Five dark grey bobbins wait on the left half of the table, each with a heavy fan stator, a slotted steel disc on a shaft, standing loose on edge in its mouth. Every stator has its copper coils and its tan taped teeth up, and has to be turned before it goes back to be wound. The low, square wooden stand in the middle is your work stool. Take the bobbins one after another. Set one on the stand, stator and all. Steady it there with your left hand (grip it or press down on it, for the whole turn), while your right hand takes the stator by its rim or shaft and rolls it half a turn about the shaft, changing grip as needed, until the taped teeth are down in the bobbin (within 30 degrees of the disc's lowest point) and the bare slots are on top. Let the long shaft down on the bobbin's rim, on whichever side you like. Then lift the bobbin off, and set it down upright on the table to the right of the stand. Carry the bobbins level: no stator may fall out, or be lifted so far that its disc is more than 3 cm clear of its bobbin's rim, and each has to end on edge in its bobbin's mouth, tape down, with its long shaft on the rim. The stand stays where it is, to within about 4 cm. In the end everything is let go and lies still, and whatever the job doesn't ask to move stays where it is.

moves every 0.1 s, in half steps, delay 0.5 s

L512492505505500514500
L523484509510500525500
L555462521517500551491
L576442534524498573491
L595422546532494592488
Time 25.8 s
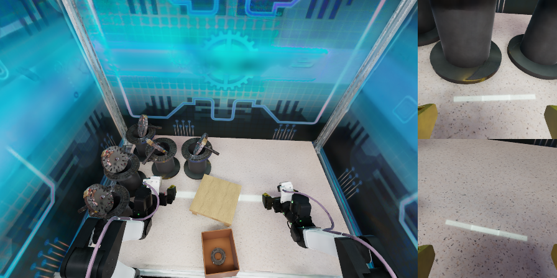C547 R579703359489546588599494515093 L449701367517541590598490486093

L593422551534488604492
L589438547529480612489
L583448543527476619493
L582454539523474621490
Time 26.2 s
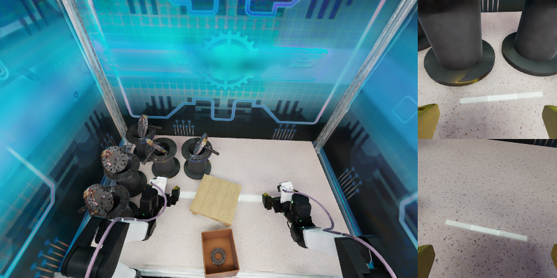C547 R579703359489546588599494515093 L457700368515539591598502482087

L584458535521472621493
L580462533517470615490
L576464532514470609494
L554472525510470594493
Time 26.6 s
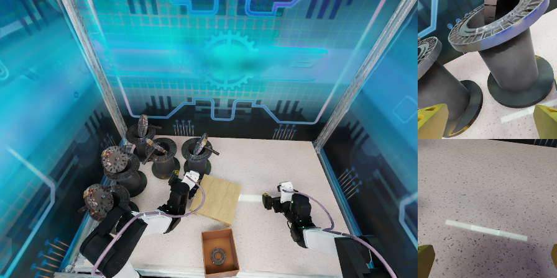C547 R579703359489546588599494515093 L479689375504527596586548483073

L537478520505472582500
L515484515502476562500
L503484514501480546500
L496488506502486528500
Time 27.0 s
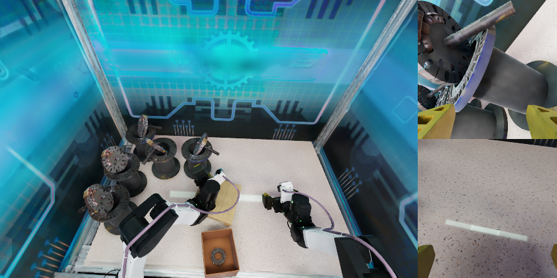C547 R579703359489546588599494515093 L498686381487514598546589494061

L496490502501490516500
L498494502502492508500
L500496502502494504500
L502496504
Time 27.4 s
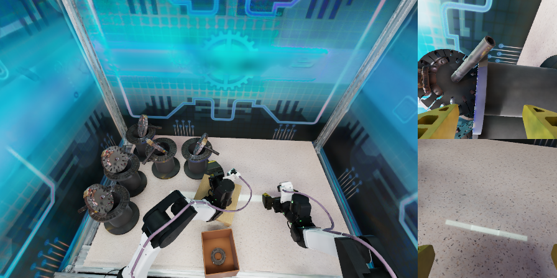C547 R579703359489546588599494515093 L506685385475504597509600499056

L504498502
hold
hold
hold
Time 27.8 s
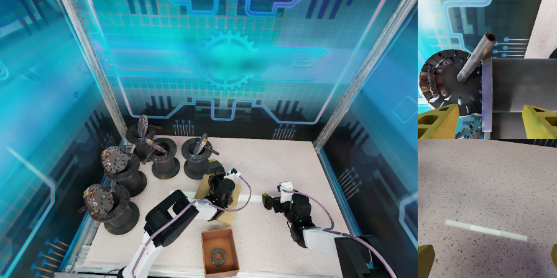C547 R579703359489546588599494515093 L505683385471501596500600499056

hold
hold
hold
hold
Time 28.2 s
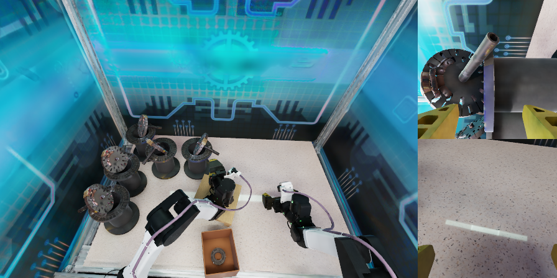C547 R579703359489546588599494515093 L505683385469500595499600500056

hold
L492502506
L485502513500496500500
L473504526500494500500
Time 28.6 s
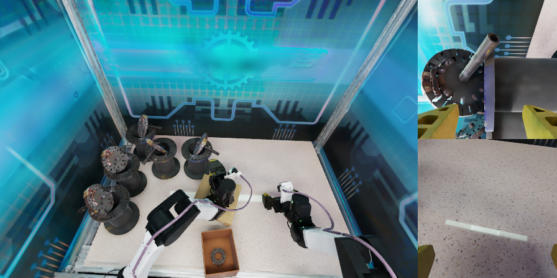C547 R579703359489546588599494515093 L505683385469500595499600500056

L464506534500490500500
L450504543500488500494
L447502545500486500494
L452500539498488502488
L462498532498492502490
L473500522496494502490
L479502517496496504494
L485504513496498504495
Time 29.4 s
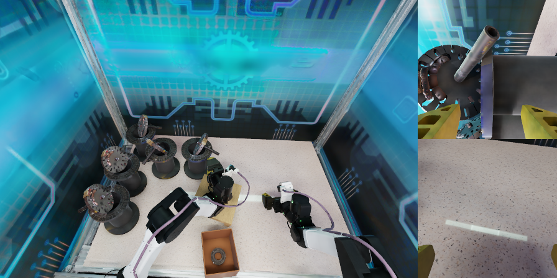C547 R579703359489546588599494515093 L501684389464500593500600500052

L487506511494498504500
L487508511494498504500
L489506511494498504500
L488506509496498504500
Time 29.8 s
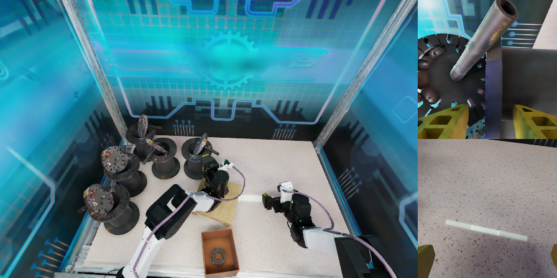C547 R579703359489546588599494515093 L496682393460499592501600502037

L488508509496498504500
L488508507
L494508504
L500506502
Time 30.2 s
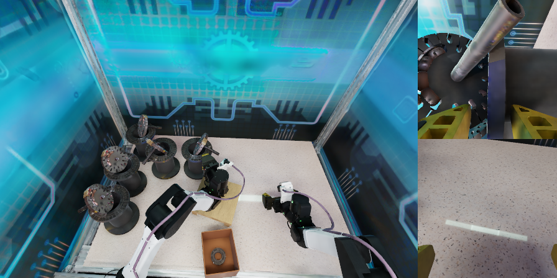C547 R579703359489546588599494515093 L496682394459499591501600502034

L502504500
L502504500
hold
hold
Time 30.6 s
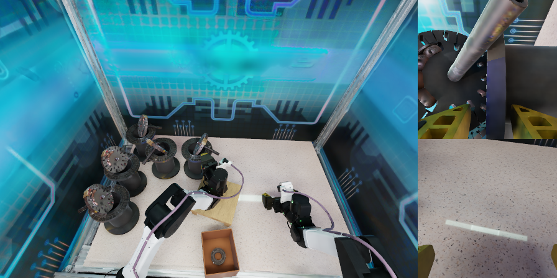C547 R579703359489546588599494515093 L494682395458499591500600501034

hold
hold
L496502502
L494504506
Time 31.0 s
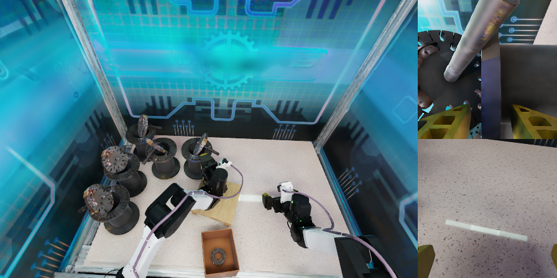C547 R579703359489546588599494515093 L494683395458500591499600500034

L489508513
L483510519
L476510527
L470508534
L464508538
L460508540
L462508538
L466508536
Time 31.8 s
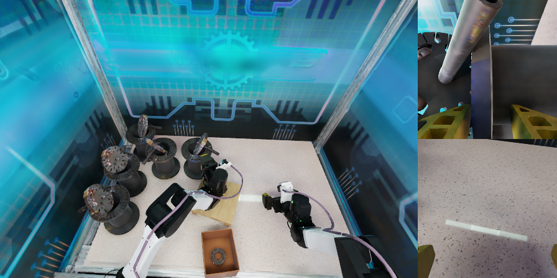C547 R579703359489546588599494515093 L494684395459500591498600499034

L470510532
L472512528
L471514526
L473514522
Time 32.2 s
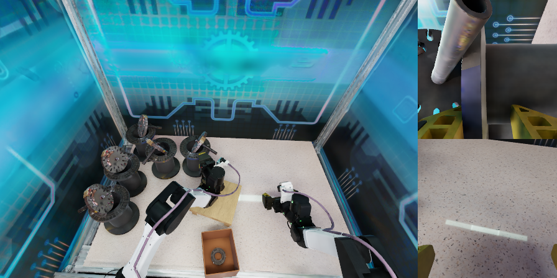C547 R579703359489546588599494515093 L491686399458500591499600499034

L475514520
L477514515
L479514515
L479514513
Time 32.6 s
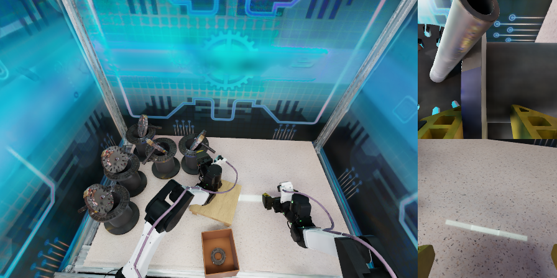C547 R579703359489546588599494515093 L489686402459500591500600500034

L479514513
L481514511
L484514507
L490514503
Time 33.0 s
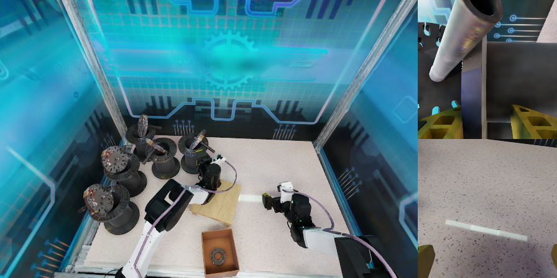C547 R579703359489546588599494515093 L489686403459499591500600501034

L494514498
L496514498
L496514498
L496514498
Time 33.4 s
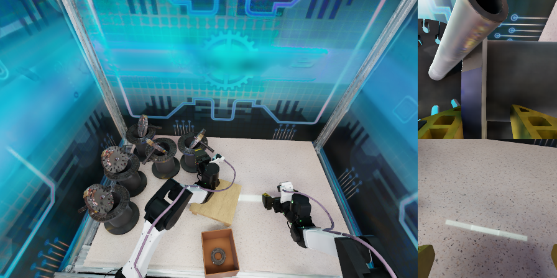C547 R579703359489546588599494515093 L487686405459499591500600502034

L498512498
L498512498
L498512498
L498512498
L498514498
L498512498
L496514502
L492516508
L487518517
L483518523
L482518529494500502500
L482518531492502502500
L484518531492502504500
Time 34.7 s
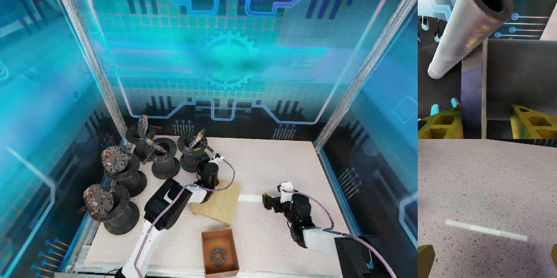C547 R579703359489546588599494515093 L487686405459499591501600502034

L488518531492504502500
L492518527494502502500
L493518524494504502500
L499518518494504502500
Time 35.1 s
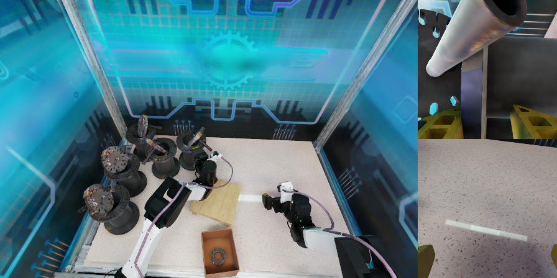C547 R579703359489546588599494515093 L484686409458498591501600503034

L503520514492506502500
L506520508492506502500
L508520506492506502500
L510518503492504502500
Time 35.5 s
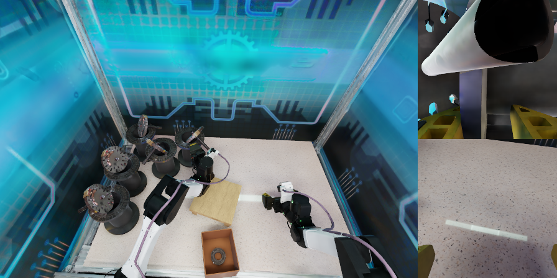C547 R579703359489546588599494515093 L481686413457498590501600503034

L510518503492504502500
L510518503492504502500
L510518501494506502500
L510518501494506502500
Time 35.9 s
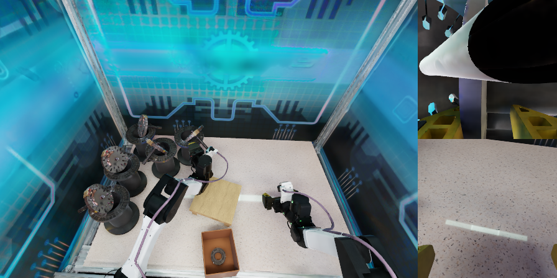C547 R579703359489546588599494515093 L479686415457498590501600503034

L510518499494504502500
L510518499494504502500
L510518499494504502500
L510518499494504502500
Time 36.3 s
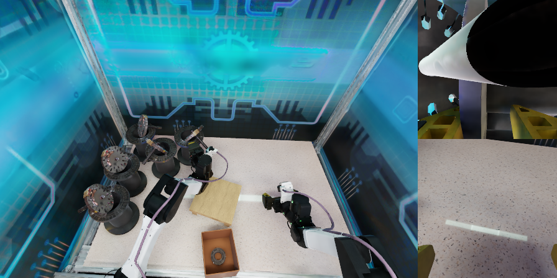C547 R579703359489546588599494515093 L479686415457498590501600503034

L510518499494504502500
L510518499494504502500
L504504498494504502500
L500492498494502502500
L500484494494500502500
L501476490494500502500
L503476490494496502500
L505476488494494502500
L507476486496488502500
L509476485498482502500
L515476485500478500500
L519478485502476500500
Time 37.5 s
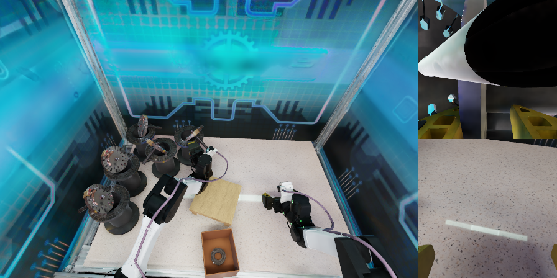C547 R579703359489546588599494515093 L479686415456499590501600502034

L521476487504476498500
L521478489506476498500
L521478491506480498500
L522476493506484496500
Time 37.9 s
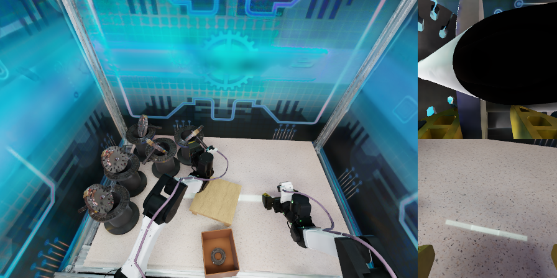C547 R579703359489546588599494515093 L479686416453501588499600498034

L520478493506492496500
L520478495506494496500
L520478493508498496500
L520478493508500496500
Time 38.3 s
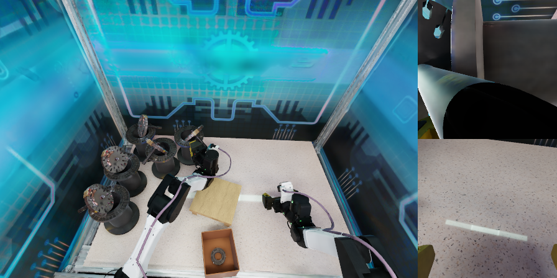C547 R579703359489546588599494515093 L480686416442501581498600497034

L520478493508502496500
L520478493508502496500
L520478493508502496500
L520478493508502496500
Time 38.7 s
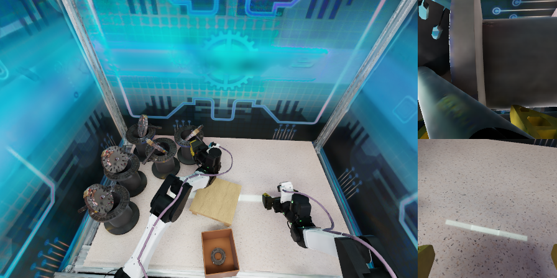C547 R579703359489546588599494515093 L480686417437502578497600496034

L518478493508502496500
L518478493508502496500
L514478495508500496500
L512478495508500496500
L510480495508500496500
L506480496506500498500
L500482498
L496484498
L496488498
L496490498
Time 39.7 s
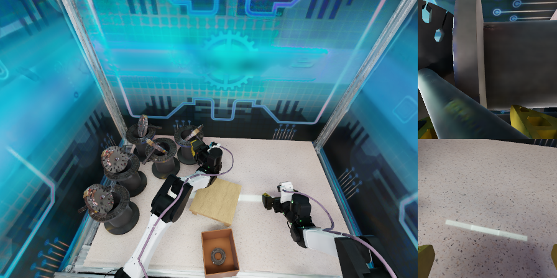C547 R579703359489546588599494515093 L481685417437501578498600496034

L496490498
L496492498
L496492500
L498492500
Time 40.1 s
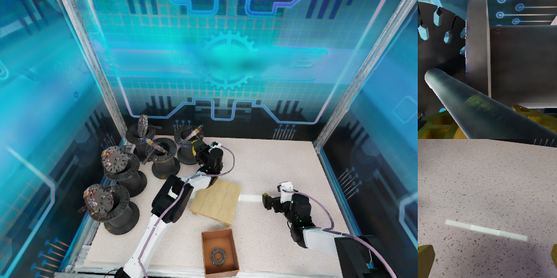C547 R579703359489546588599494515093 L482684416438500578499600498034

L498492500
L498492500
L498492500
L500494500
L500494500
L500494500
L500494500
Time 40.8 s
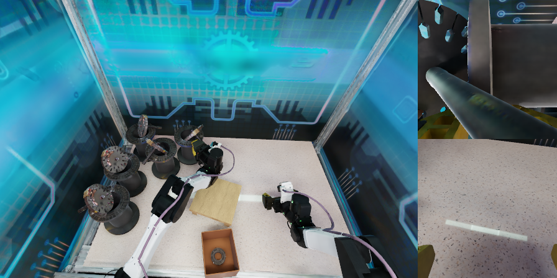C547 R579703359489546588599494515093 L482684416437500578499600498034

L500494500
L500494500
L500494500
L500490502500498498500
L498484506500494498500
L498486506
L498498502
L498514498
L500514498
L500512500500500500486
L500512500500500500486
L498508500500500500492
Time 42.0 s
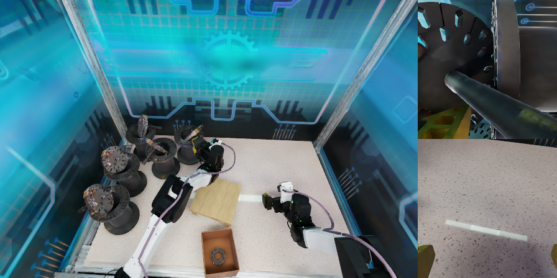C547 R579703359489546588599494515093 L482681417436500577499600500034

hold
hold
hold
L500502500504500498478
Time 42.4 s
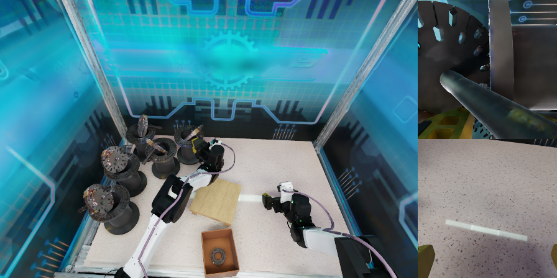C547 R579703359489546588599494515093 L482682417436501576498600498025

L500502500504500498478
L500496500504500498487
L500498500500500500488
L500498500500500500488
hold
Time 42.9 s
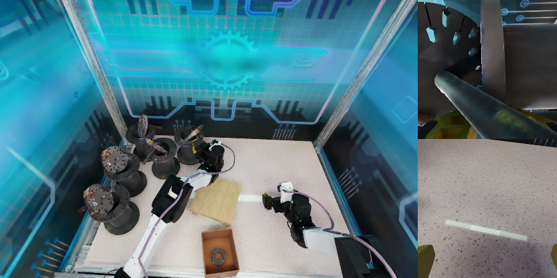C547 R579703359489546588599494515093 L482682417436501576498600497018

hold
L502496500
L500496500
L500490500
L500484500
L500474500
L500464500
L500456500
L502446500
L500442500
L500438500
L500440500
L500440500
L500440500
L500440500
L500440500
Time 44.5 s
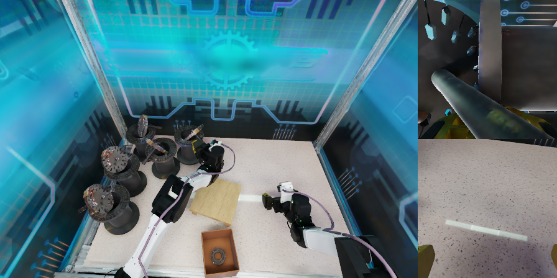C547 R579703359489546588599494515093 L482683417436501577499600499013

L500442498
L500446498
L498450498506498498490
L496454496510496495490
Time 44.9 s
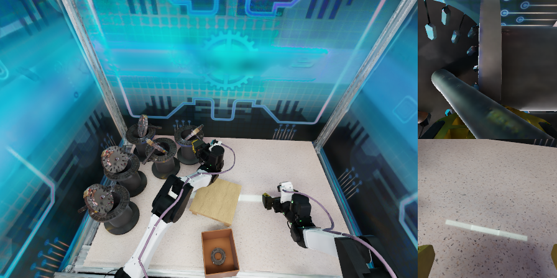C547 R579703359489546588599494515093 L482682417436501577499600498013

L496458494512496493490
L494458494512494493490
L494462494514494491490
L494466496517496489490
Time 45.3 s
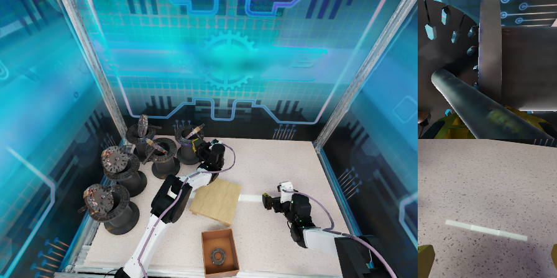C547 R579703359489546588599494515093 L483681417437503578496600494013

L498468498519498487490
L500468500519498485490
L502470500519500485490
L502470502519500485490
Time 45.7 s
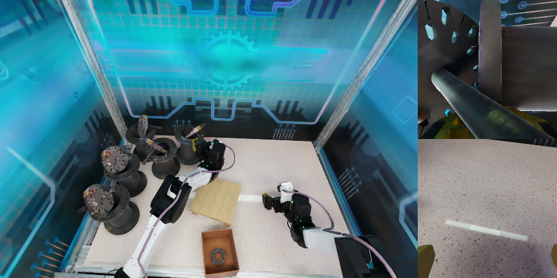C547 R579703359489546588599494515093 L483680417437503578493599490013

L502472504519502485490
L502474504517502487490
L502478502513502489490
L504484502508502494490
